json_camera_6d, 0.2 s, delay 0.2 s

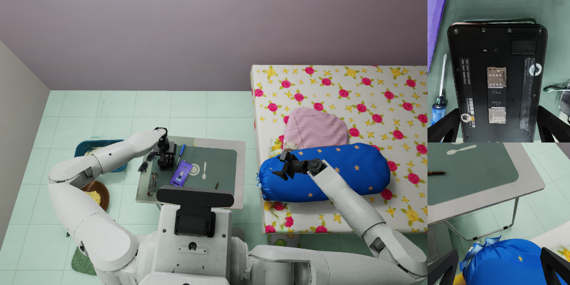R 315 114 1243, -65 1 76, 41 -83 36, 80. L -264 66 1401, -2 48 88, -100 -3 0, 72. Camera 1362, 1 -40 -92
{"right": {"position": [0.315, 0.114, 1.243], "rotation": [-0.634, -0.551, -0.543, 0.413, -0.834, 0.365], "gripper": 0.080}, "left": {"position": [-0.264, 0.066, 1.401], "rotation": [-0.024, 0.877, -0.480, -1.000, -0.029, -0.002], "gripper": 0.072}}

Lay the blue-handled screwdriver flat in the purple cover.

{"right": {"position": [0.315, 0.114, 1.243], "rotation": [-0.633, -0.552, -0.543, 0.414, -0.834, 0.365], "gripper": 0.080}, "left": {"position": [-0.262, 0.064, 1.399], "rotation": [-0.033, 0.876, -0.481, -0.999, -0.037, 0.002], "gripper": 0.087}}
